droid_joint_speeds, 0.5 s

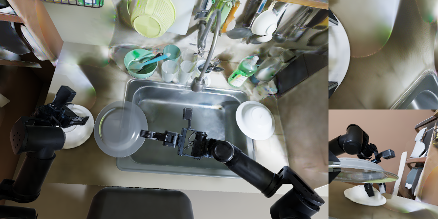R joints -31 -54 62 -109 -117 28 21, 336 7 143, 10 100 -1, 26 -3 -97, 4. L joints 0 27 -4 -125 -28 77 -64, 431 291 32, 49 -29 -82, -54 -84 -2, 81. Camera 150 3 847, 38 -8 -92, 7 -99 12

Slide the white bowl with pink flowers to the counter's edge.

[0.00, 0.00, 0.00, 0.00, 0.00, 0.00, 0.00, 1.00, 0.37, -0.01, 0.20, -0.28, -0.02, -0.06, -0.04, 0.25]
